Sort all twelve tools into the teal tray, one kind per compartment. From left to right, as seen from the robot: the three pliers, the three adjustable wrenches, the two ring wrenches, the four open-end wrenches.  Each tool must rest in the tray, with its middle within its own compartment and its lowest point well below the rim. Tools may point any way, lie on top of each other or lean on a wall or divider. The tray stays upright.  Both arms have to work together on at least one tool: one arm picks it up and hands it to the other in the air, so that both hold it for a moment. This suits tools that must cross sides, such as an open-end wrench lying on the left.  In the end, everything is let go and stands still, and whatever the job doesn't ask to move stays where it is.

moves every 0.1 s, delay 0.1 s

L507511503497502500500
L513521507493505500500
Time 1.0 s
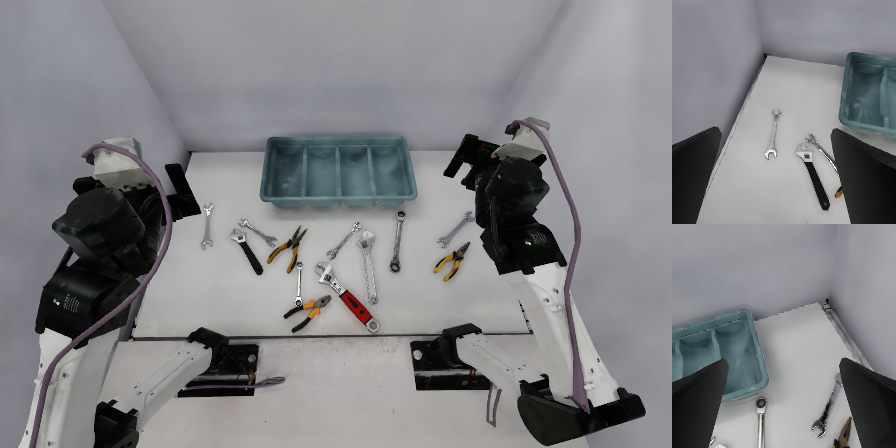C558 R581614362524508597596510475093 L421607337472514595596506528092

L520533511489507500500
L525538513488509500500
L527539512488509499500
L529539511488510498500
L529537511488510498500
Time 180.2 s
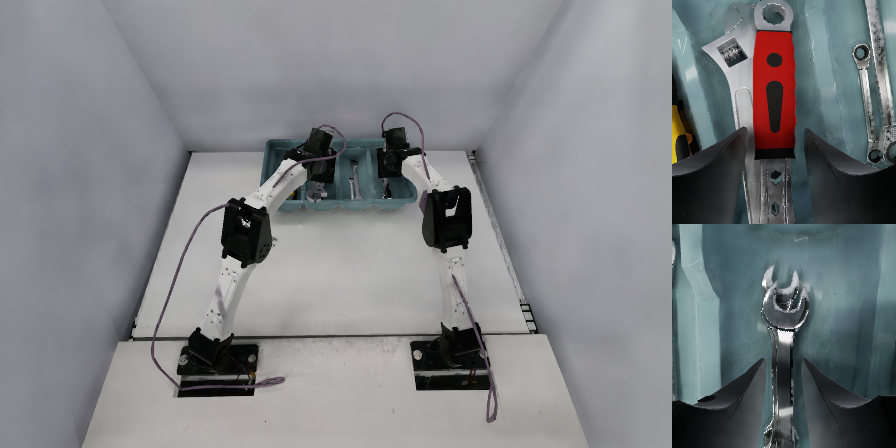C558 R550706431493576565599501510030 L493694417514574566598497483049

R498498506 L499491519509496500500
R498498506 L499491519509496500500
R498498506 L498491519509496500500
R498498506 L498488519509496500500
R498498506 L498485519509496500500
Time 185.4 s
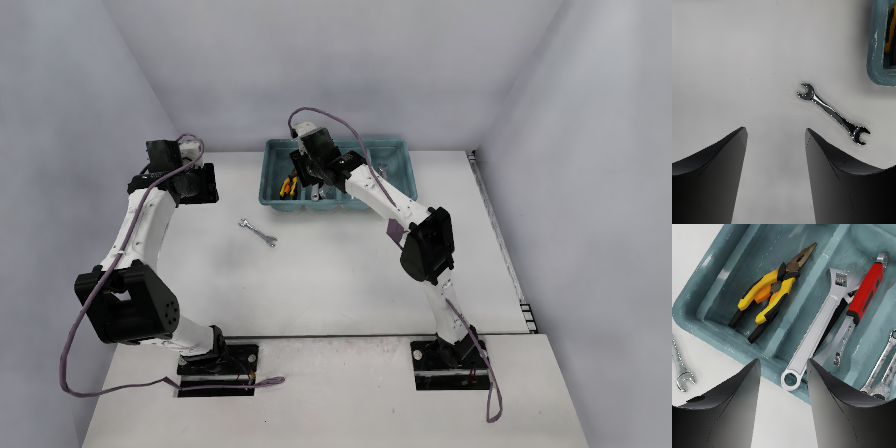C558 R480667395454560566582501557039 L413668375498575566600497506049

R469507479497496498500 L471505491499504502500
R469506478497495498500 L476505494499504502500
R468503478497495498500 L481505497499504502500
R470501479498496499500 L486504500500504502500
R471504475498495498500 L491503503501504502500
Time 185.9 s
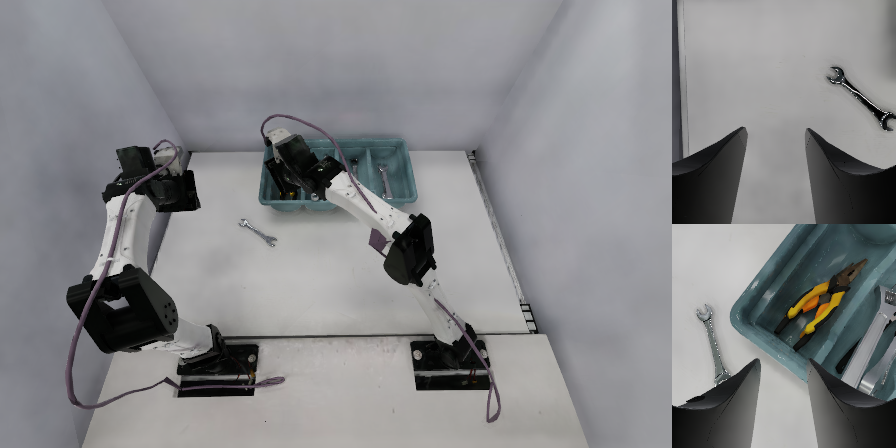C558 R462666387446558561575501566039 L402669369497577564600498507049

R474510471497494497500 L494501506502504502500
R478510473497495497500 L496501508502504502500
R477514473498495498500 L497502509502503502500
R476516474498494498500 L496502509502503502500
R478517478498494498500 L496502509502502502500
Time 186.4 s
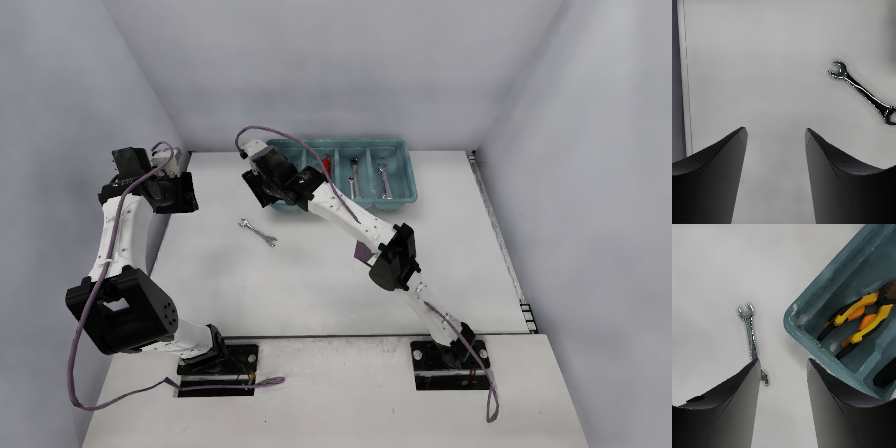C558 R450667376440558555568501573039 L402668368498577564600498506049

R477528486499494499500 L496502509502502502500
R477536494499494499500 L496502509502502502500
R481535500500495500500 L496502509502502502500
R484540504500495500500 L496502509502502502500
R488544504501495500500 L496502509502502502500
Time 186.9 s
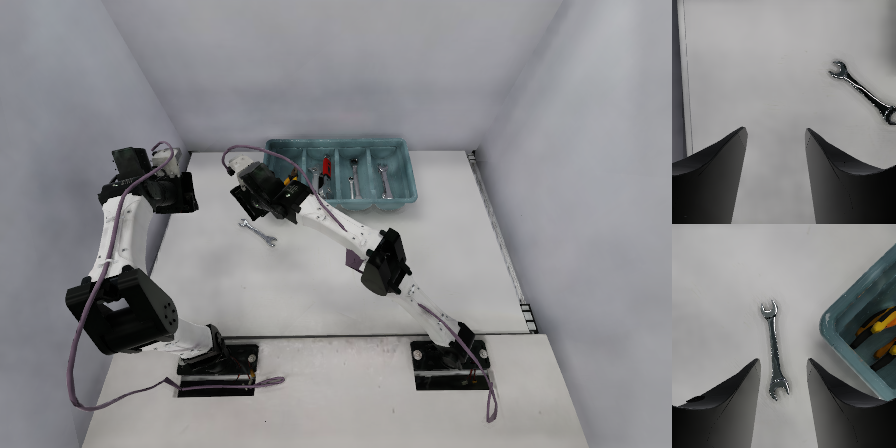C558 R442678373438559551564501577039 L402668368498577564600498505049

R491543502501495501500 L496502509
R494538502501495502500 L497503508
R494523502502495504500 L497504507
R494509503503495506500 L498504506
R495502504504495506500 L498504506
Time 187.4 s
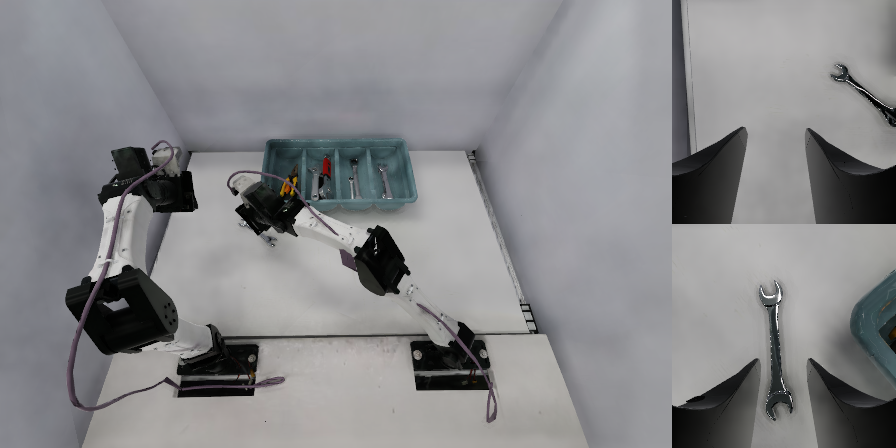C558 R441697373437562547559500580039 L401668369498576565600499504049

R497500503503496505500 L498504506
R498494502503497504500 L498504506
R499492503502498504500 L498505506
R501494502502498503500 L498505505
R502499501501497503500 L498504506
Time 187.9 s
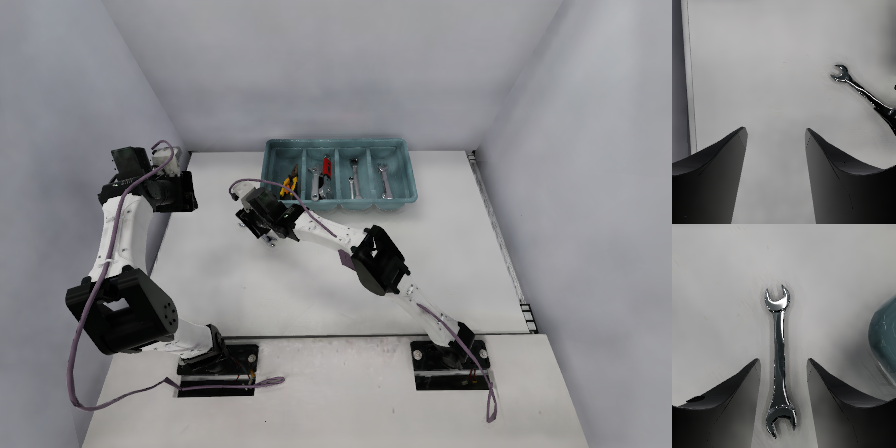C558 R439700373433559546556499583039 L401668369498576565600499504049

R504502501500497502500 L498504505
R503500502501497502500 L498505505
R503494503501498503500 L498505505
R504492504 L498505505
R505492504 L498505505
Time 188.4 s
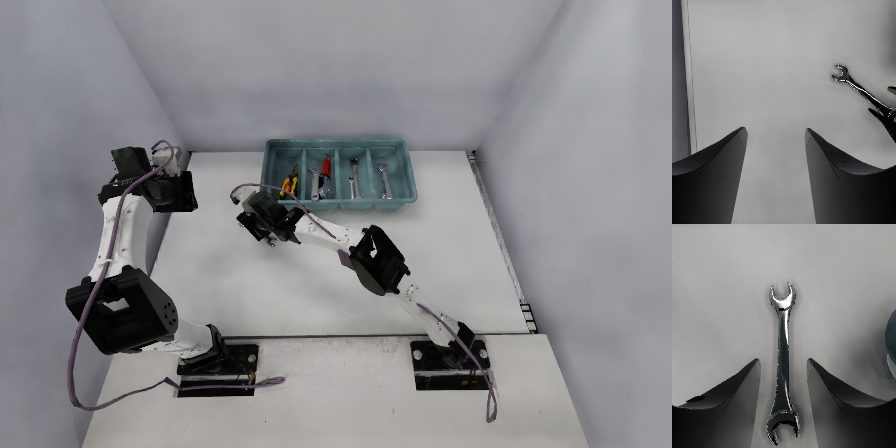C558 R438704372432558544554499584039 L401668369498576565600499504049

R505491504 L498505505
R505490504 L498505505
R505491504 L499505504
R506491504 L499504502
R506491504
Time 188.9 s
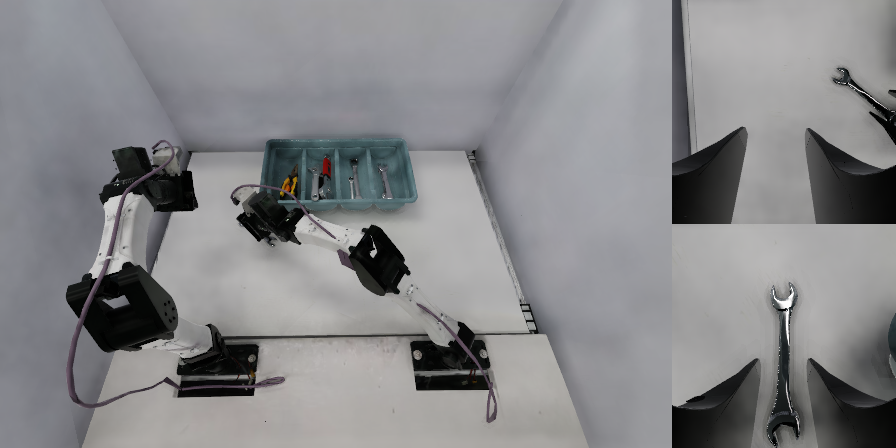C558 R438704372431558544554500584039 L401669370498576565600499504049

R506491504
R506491504
R506491504
R506491504
R506491504
R506491504
R503488503
R500484501
R497483499
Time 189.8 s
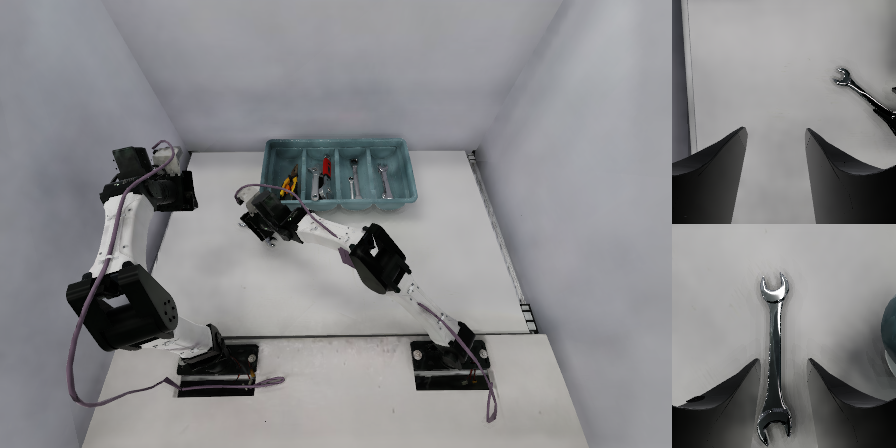C558 R441706373432560543554500584039 L401669370498576565600499504049

R497483498
R497484499
R497484499
R493491497
R489498495
R489506494
R490514495
R492523495
R494532494
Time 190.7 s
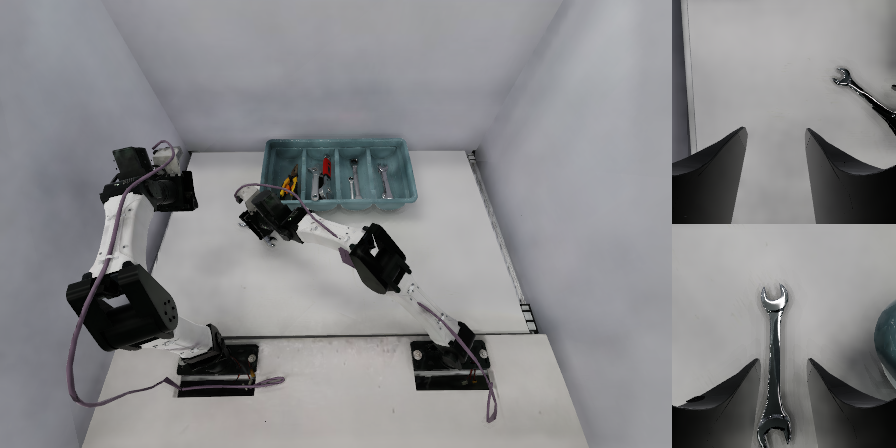C558 R439704374430556545554500584039 L401669370498576565600499504049

R496532493
R496536493498501498500
R497537493498501497500
R497536493498501497500
R498533492498501497500
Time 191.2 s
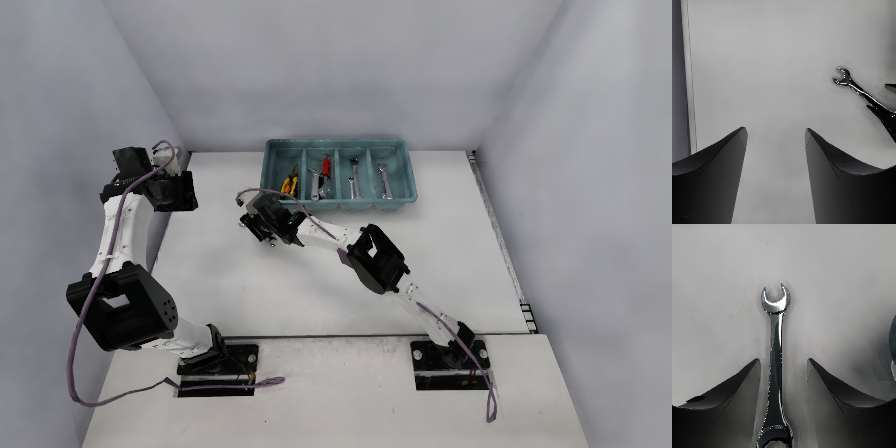C558 R438708374429555545554500584039 L401669370498576565600499504049

R499529492498500497500
R498525493498501497500
R498523493498501497500
R498523493498501497500
R498523493498501497500
R498523493498501497500
R498523493498501497500
R498523494498501497500
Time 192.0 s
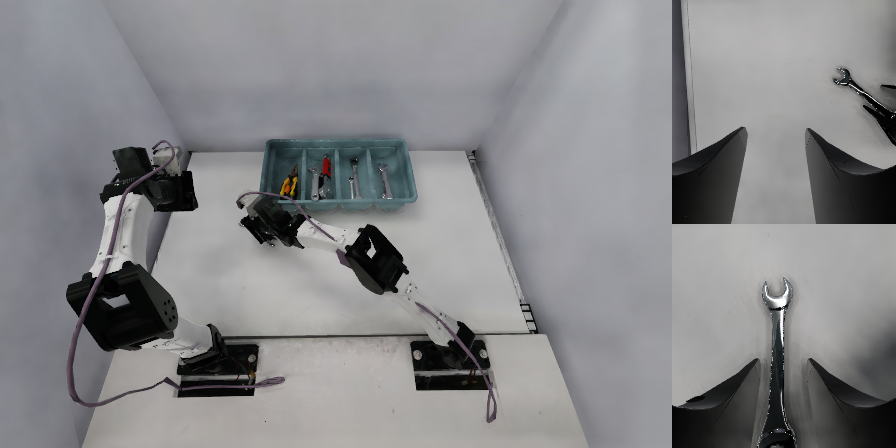C558 R438710374429555545554500584039 L401669370498576565600499504049

R499520494498501498500
R501517495498501497461
R503517496497501497461
R504518496497501496475
R504518496497501496490
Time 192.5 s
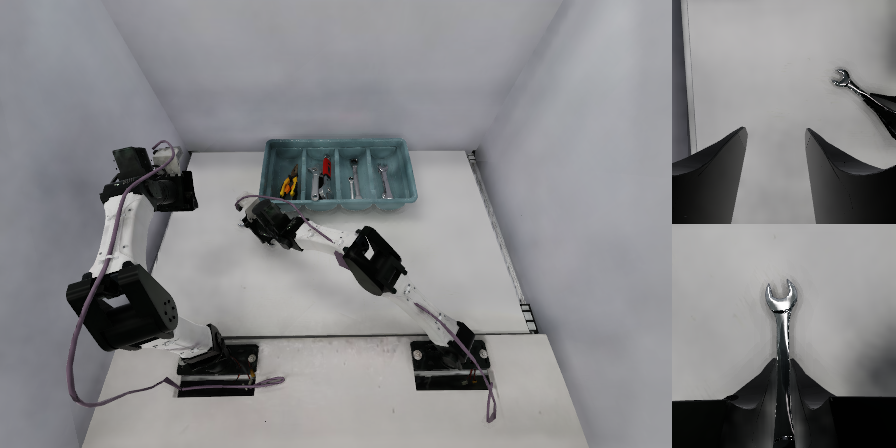C558 R437711373429554545554500584011 L401669370498576565600499504049

R504518497497501496490
R505518497497501496490
R505510496497501496490
R505503496497501496490
R504503497497501496490
R505503497497501496490
R504503497497501496490
R504503497497501497490
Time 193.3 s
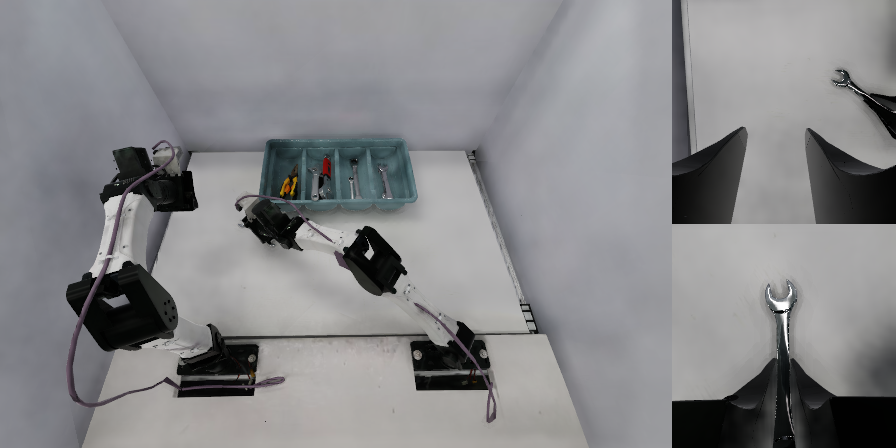C558 R437711373429554545554500584011 L401669370498576565600499504049

R504503497497501497490
R504503497497501497490
R504503497497501497490
R504503497497501497490
R504503497497501497490
R504503497497501497490
R504503497497501497490
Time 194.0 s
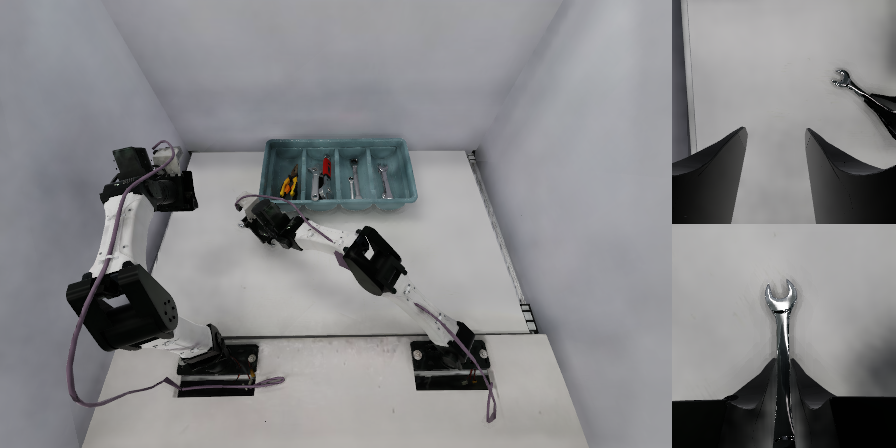C558 R437711373429555545554500584011 L401669370498576565600499504049

R503503497498501498490
R503504498
R502504498
R502504498
R505490496
R507476494500500500490
R516457491500502501490
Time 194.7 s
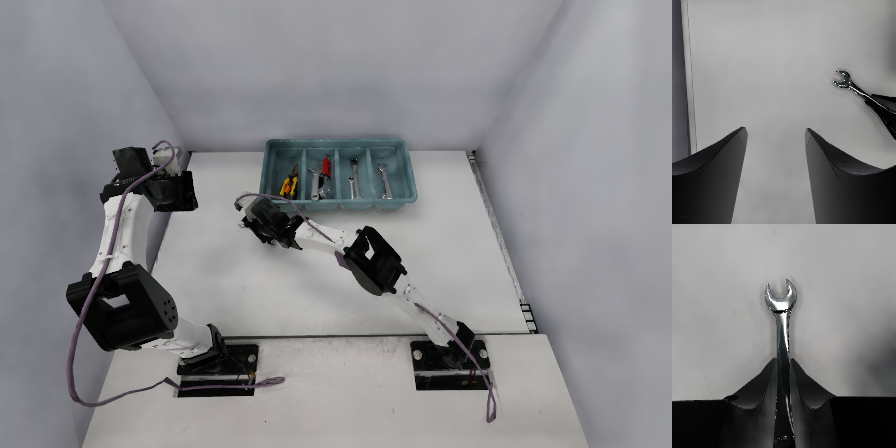C558 R437711373430556545554500584011 L401669370498576565600499504049

R525439488501503502490
R537426489502507503490
R524429496504506507490
R529428499505509508490
R536436499505511508490
